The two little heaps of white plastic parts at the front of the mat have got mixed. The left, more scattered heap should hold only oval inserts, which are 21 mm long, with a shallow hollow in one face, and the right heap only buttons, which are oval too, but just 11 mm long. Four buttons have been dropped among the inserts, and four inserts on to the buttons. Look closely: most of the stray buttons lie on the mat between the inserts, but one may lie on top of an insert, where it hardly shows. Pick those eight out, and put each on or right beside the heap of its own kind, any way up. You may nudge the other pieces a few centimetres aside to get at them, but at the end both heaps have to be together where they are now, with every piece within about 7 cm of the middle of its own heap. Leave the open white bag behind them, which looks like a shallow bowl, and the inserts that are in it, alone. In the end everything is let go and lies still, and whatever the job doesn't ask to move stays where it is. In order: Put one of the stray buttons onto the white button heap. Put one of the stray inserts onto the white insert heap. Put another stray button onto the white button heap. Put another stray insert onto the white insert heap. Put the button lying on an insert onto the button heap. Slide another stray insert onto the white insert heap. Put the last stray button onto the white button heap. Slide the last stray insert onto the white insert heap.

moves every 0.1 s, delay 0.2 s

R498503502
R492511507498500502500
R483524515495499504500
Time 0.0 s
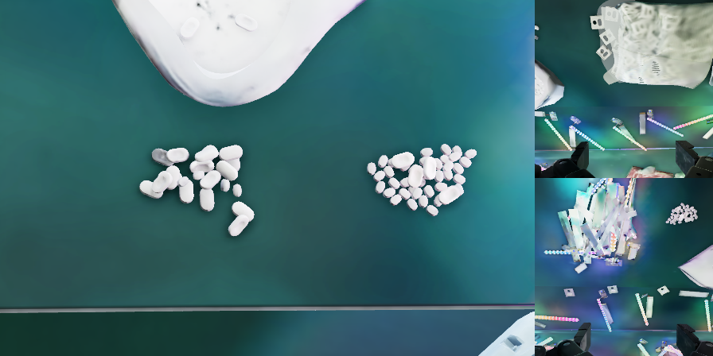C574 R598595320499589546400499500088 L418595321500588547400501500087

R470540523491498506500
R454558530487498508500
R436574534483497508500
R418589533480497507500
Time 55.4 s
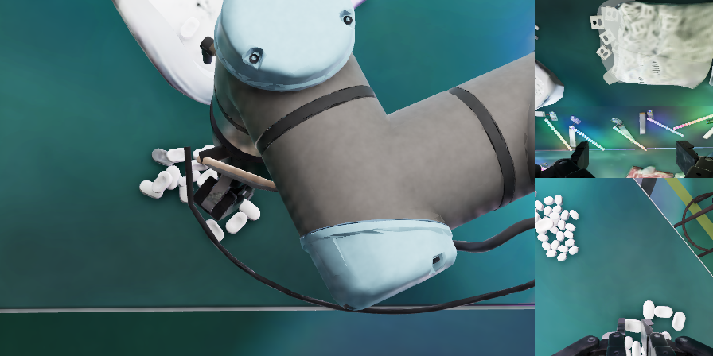C574 R512692303500600500437500423020 L418595321500588547400501500087

R498504500500498500490
R498504500
R498504500
R499503500
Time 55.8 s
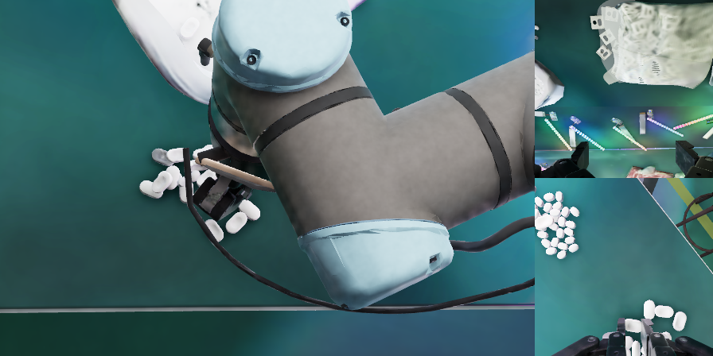C574 R511693303500600500438500422020 L418595321500588547400501500087

R499502500
R499502500500500500514
R499501500500500501505
R500501499500500501505
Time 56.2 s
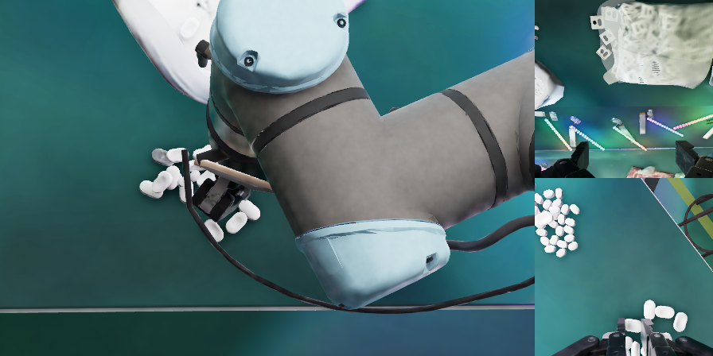C574 R511694303500600500438500421020 L418595321500588547400501500087

R500501499500500500505
hold
hold
hold
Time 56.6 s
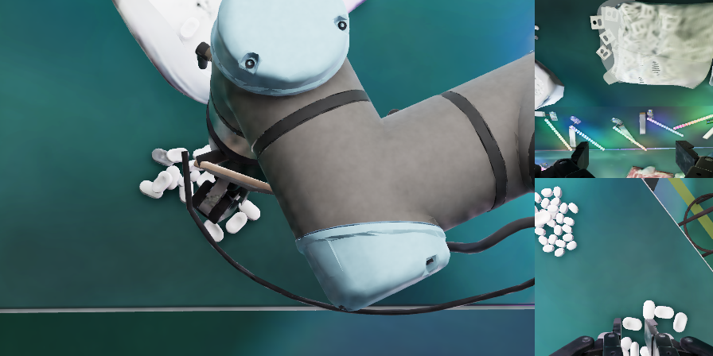C574 R511694303500600500439500421026 L418595321500588547400501500087

hold
R500492500
R500484500
R497480500499495498500
R494478501499491496500
R489483500498486494500
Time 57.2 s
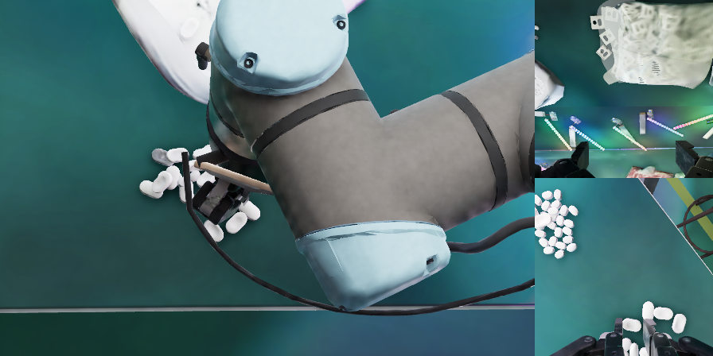C574 R511693303501600499439500421025 L418595321500588547400501500087

R486488500497483492500
R485492500497484493500
R485496499497484492500
R485498499497485493500
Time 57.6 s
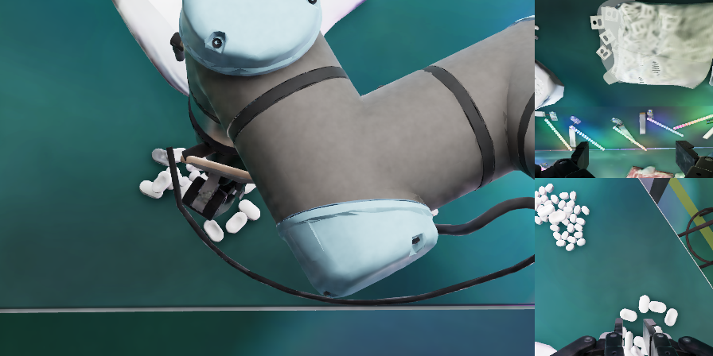C574 R509689303505600498446501416025 L418595321500588547400501500087

R485499499498485493500
R487499500498488494500
R488499500498489494500
R488499500498490495500
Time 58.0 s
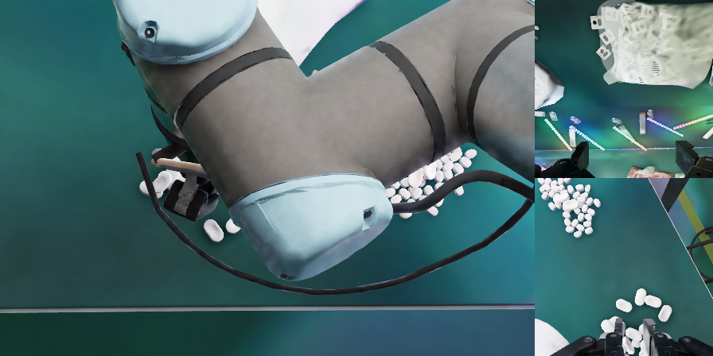C574 R506688303511599496458502409025 L418595321500588547400501500087

R489499500498490495500
R489499500498490495500
R490499500498491496500
R492499500499492497500
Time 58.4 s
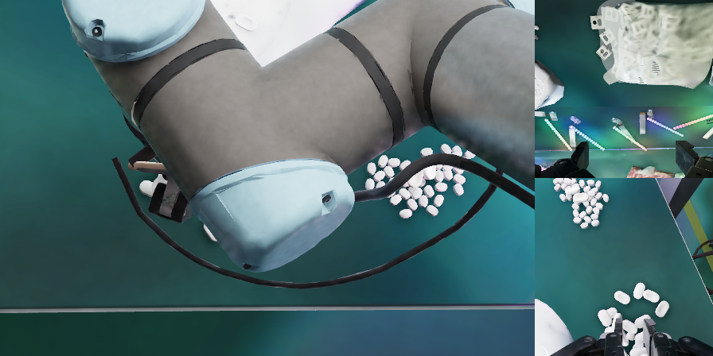C574 R503688303516599496466502406025 L418595321500588547400501500087

R493500500499493497500
R494501500499494497500
R494501500499494497500
R494502500499495497500
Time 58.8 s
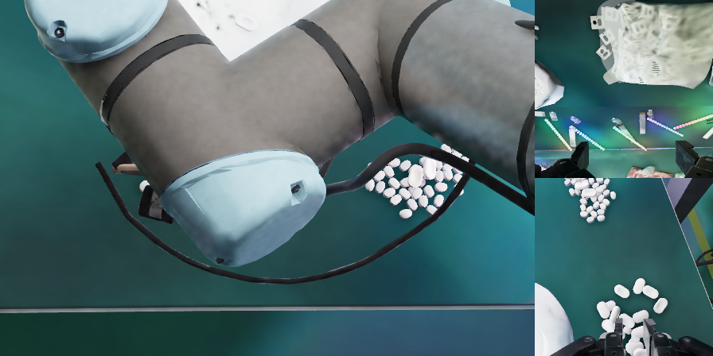C574 R501688303520598496473501404025 L418595321500588547400501500087

R495501500499495497500
R495501500499495498500
R495501500499495498500
R496501500499496498500
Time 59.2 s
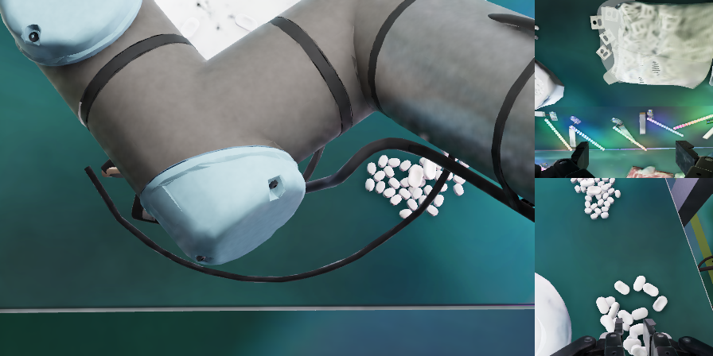C574 R500689302522597496477501403025 L418595321500588547400501500087

R496501500499496498500
R497502500499496498500
R497502500500496498500
R498503500500496499500
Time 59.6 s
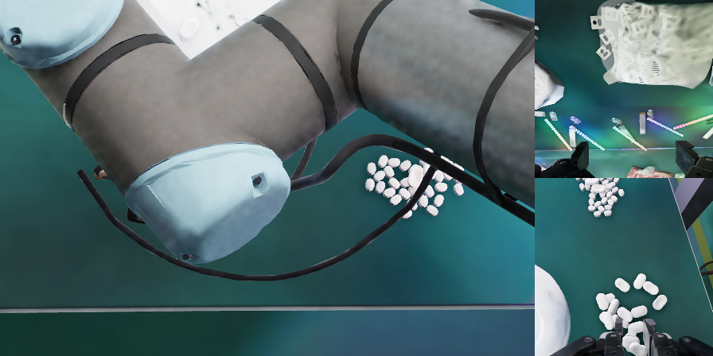C574 R499689302524597495480500402025 L418595321500588547400501500087

R498503501500496499500
R498503501499496499500
R498503501499496498500
R498503501499497499500
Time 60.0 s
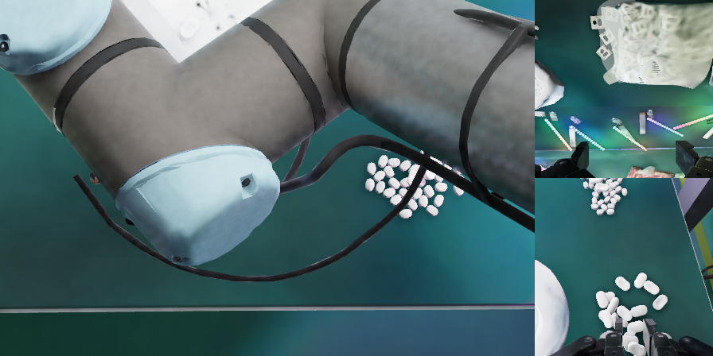C574 R498690302526597496483500401025 L418595321500588547400501500087

R499502500
hold
hold
hold
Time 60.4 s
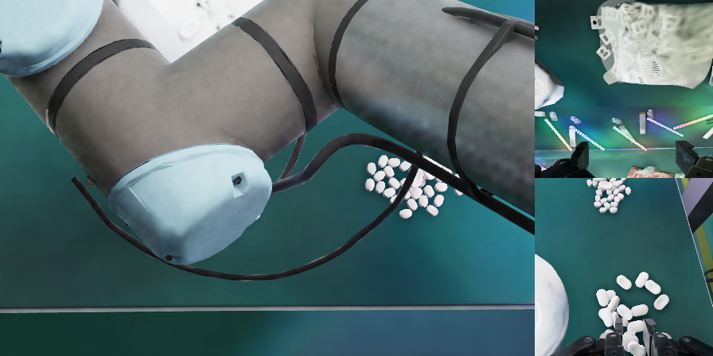C574 R498690302527596496486500401025 L418595321500588547400501500087

hold
R500500501500500500488
R501501501500500500488
R501502501500500500488
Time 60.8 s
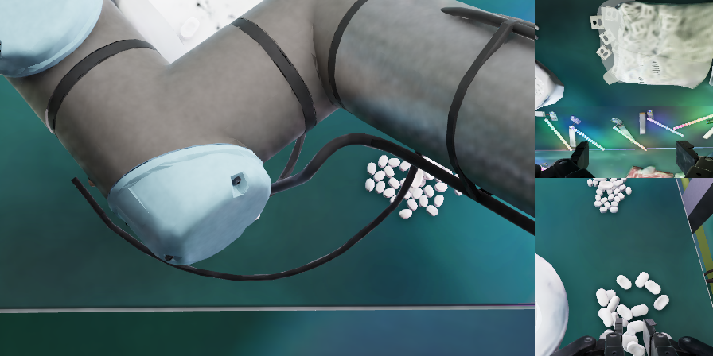C574 R498691302527596496486500401025 L418595321500588547400501500087

R501502501
R502503500
R502503500
R502504499
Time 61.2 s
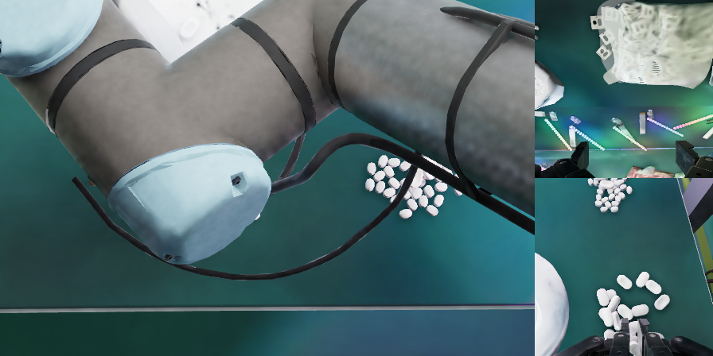C574 R498691303527596496486500401013 L418595321500588547400501500087

R502503499
R502503500
R502503500
R502502500
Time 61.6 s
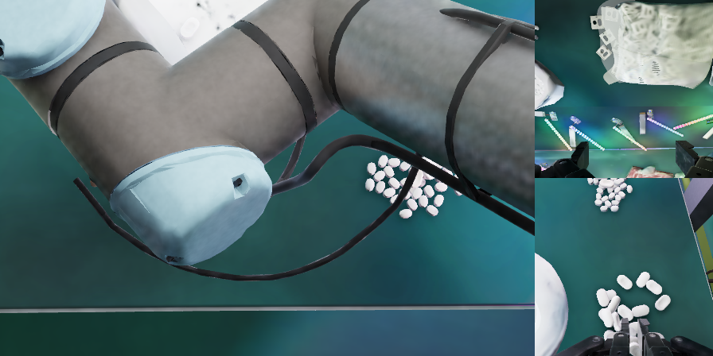C574 R498691302527596496486500401013 L418595321500588547400501500087

R502502500
R502502500
R502502499
R501502499
R501502499
R501502500
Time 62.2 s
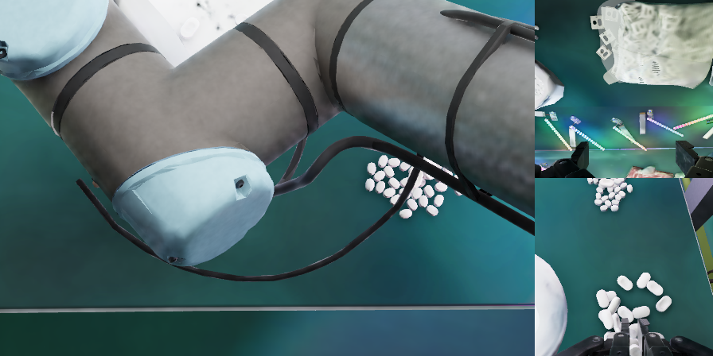C574 R499692302527596496486500401013 L418595321500588547400501500087

hold
R500502500
hold
R500501500
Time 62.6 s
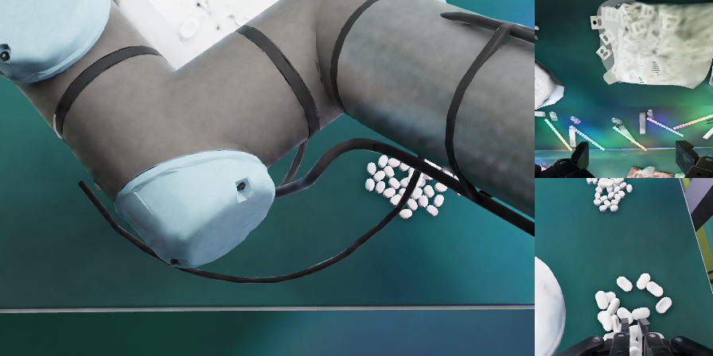C574 R499693302527596496486499401013 L418595321500588547400501500087

R500501500
hold
R500501500
hold
R500501500500500500488
R500501500500500500488
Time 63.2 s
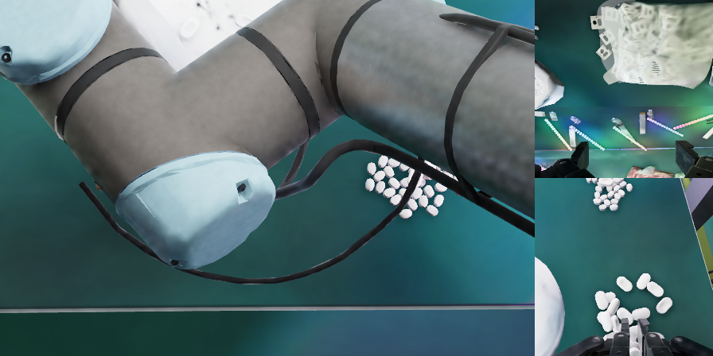C574 R499693302527596496486500401013 L418595321500588547400501500087

R500501500500500500488
hold
R500500500500500500492
R500500500500500500492
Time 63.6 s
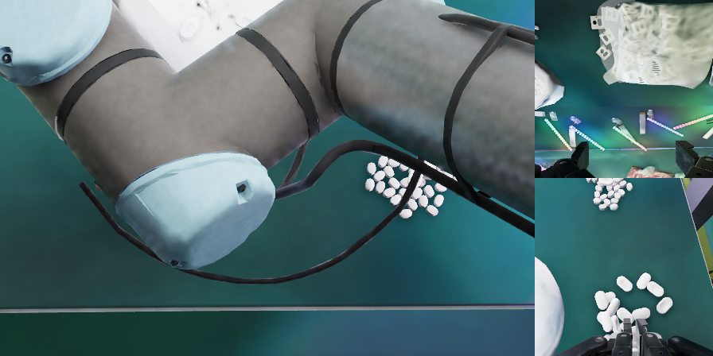C574 R499693302527596496486500401008 L418595321500588547400501500087

R499492500500500500492
R498485500
R500481501
R501478503501499501492
R508483504501499502492
R513488505501499503492
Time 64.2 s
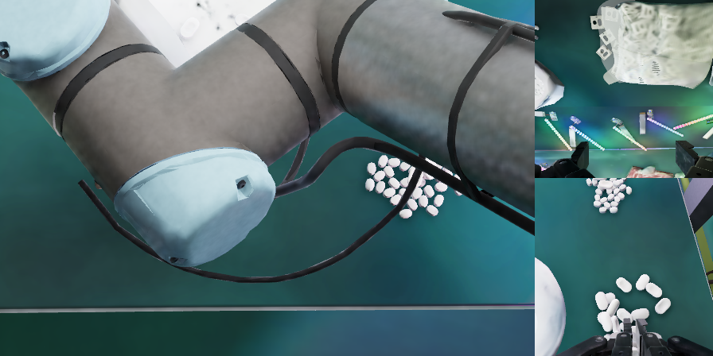C574 R499691302527596495486499401008 L418595321500588547400501500087

R518492506501499504492
R521496505500498504492
R522497506500498504492
R523498506500498504492
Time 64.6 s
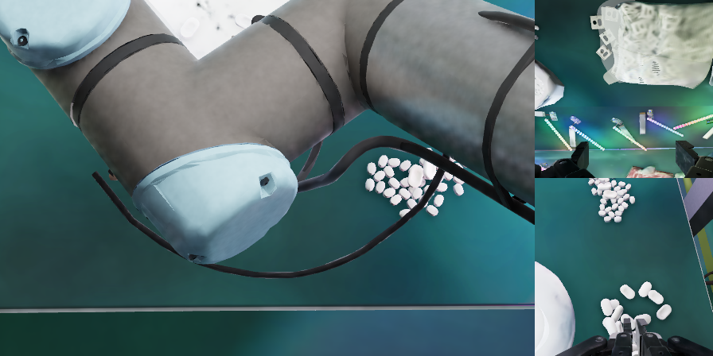C574 R502688303525597496487500401008 L418595321500588547400501500087

R523498506500498504492
R519499505500499503492
R519499505501499503492
R520499505501499504492
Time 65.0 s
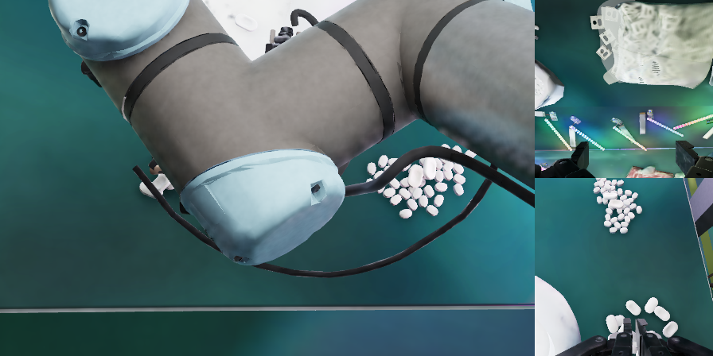C574 R507688304522597497489499401008 L418595321500588547400501500087

R521499505501499504492
R522499506500499504492
R523499506500499504492
R523499506500498504492
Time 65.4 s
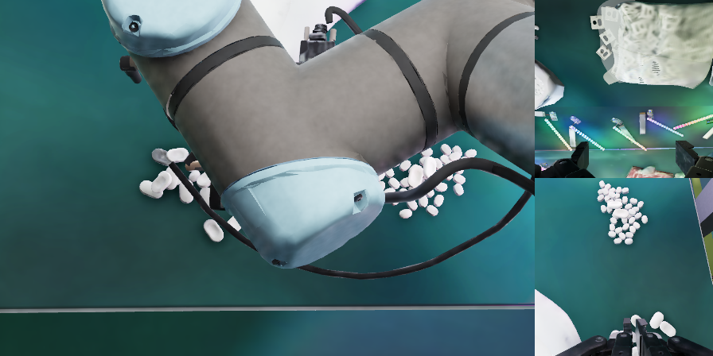C574 R513688305519598497489500401008 L418595321500588547400501500087

R523498506500498504492
R519498505501499503492
R519498505501499503492
R520499505501499503492
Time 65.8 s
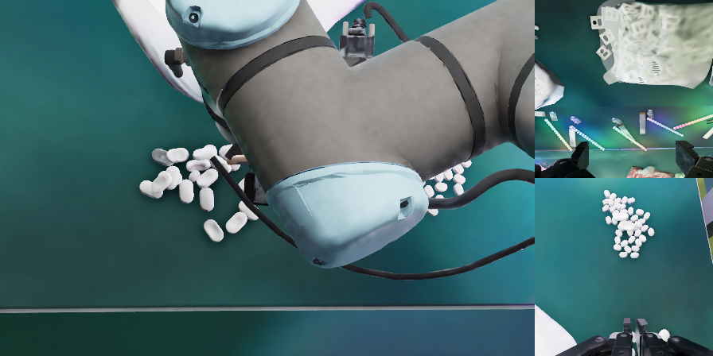C574 R518688306517599498490499400008 L418595321500588547400501500087

R521499505500499504492
R522499506500498504492
R523499506500498504492
R523499506500498504492
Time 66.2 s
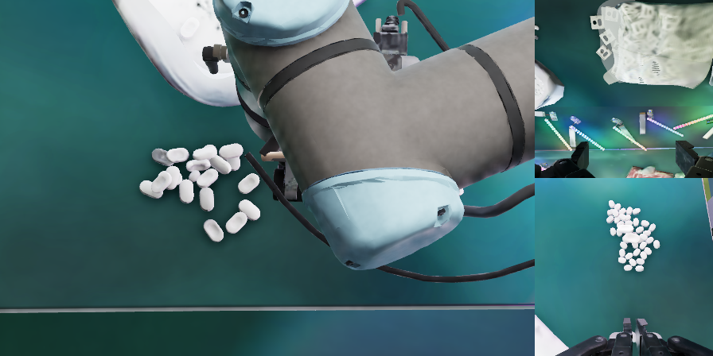C574 R523688307514599498491499400008 L418595321500588547400501500087

R523499506501498504492
R519499505501499503492
R519499505501499503492
R520499505500499503492
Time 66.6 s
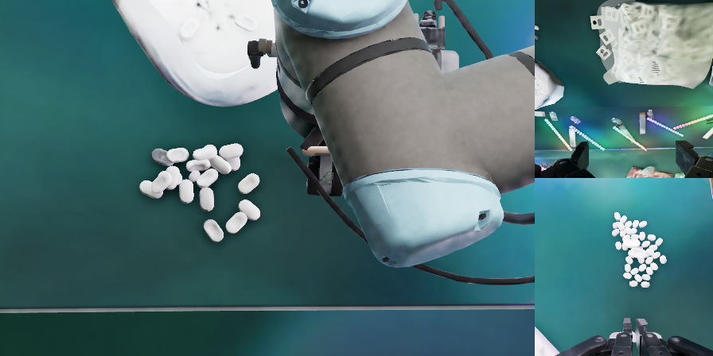C574 R528688309511599498493499400008 L418595321500588547400501500087

R521499505500499504492
R522499506500499504492
R521499506500499504492
R520499505501499504492
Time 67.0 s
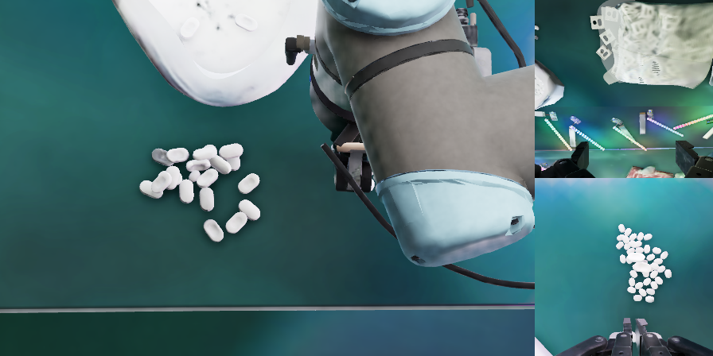C574 R533688309509600499494499400008 L418595321500588547400501500087

R519499505501499503492
R517499504501499503492
R515499504
R513501504500499502492
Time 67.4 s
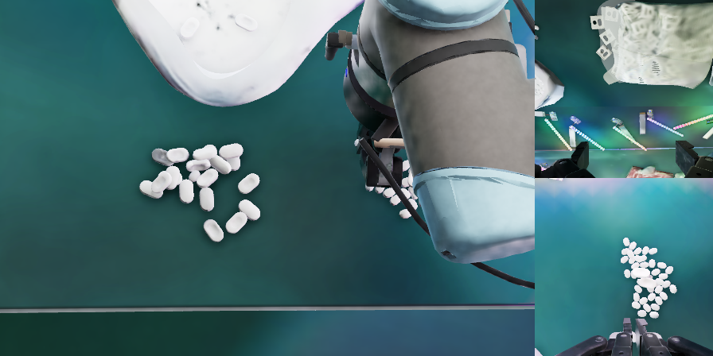C574 R538688310506600499494499400008 L418595321500588547400501500087

R511502503
R509504503500499502492
R508505503
R507505502
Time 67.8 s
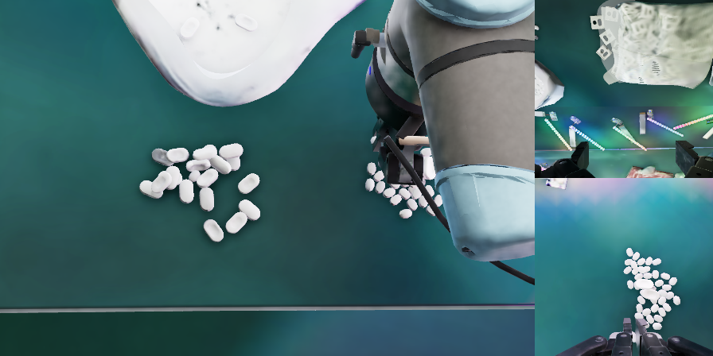C574 R542688311504600499495499400008 L418595321500588547400501500087

R506505502500499502492
R505504501
R503504501
R502504501
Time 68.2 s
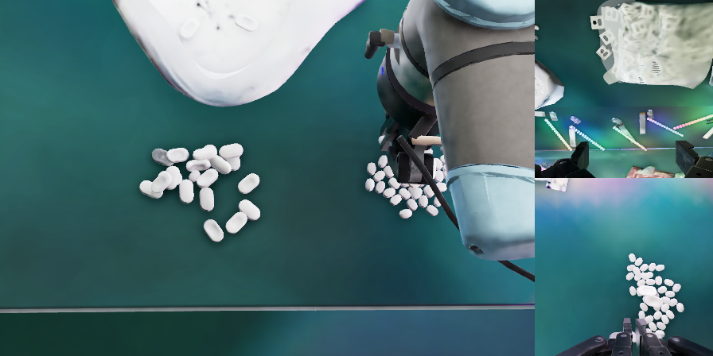C574 R544689312503600499496500400008 L418595321500588547400501500087

R501505500
R501505500
R501505500500500501492
R500504500
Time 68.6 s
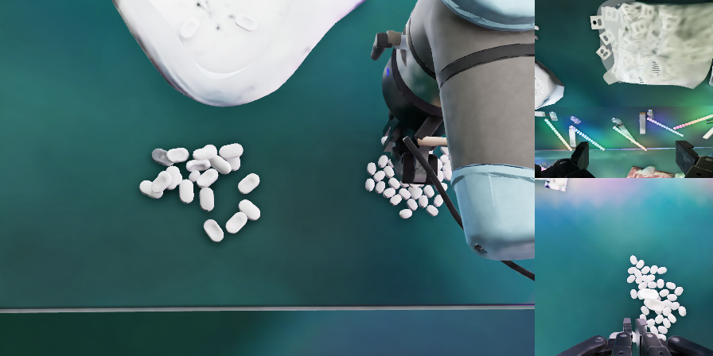C574 R544691312502600499496499400008 L418595321500588547400501500087

R500504500
R500504500
R500504500500499501492
R500504501
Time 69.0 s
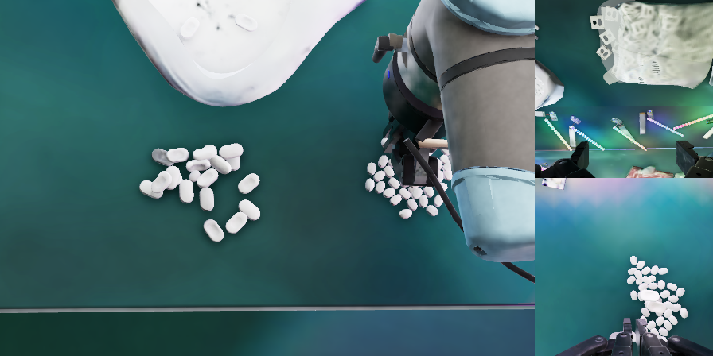C574 R544692312501600499496499400008 L418595321500588547400501500087

R500504501
R500504501
R501504500
R500503500
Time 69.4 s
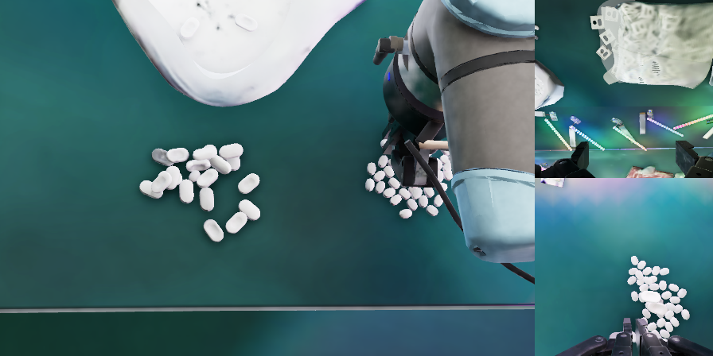C574 R544693312501600499497499400008 L418595321500588547400501500087

R500503500
R500502500501500501514
R500501500501500501506
R500501500501500501506
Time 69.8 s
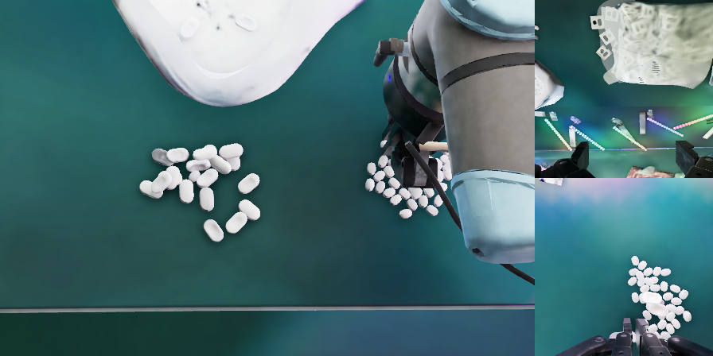C574 R545694312501600499497499400008 L418595321500588547400501500087

R500500500500500501506
hold
hold
hold
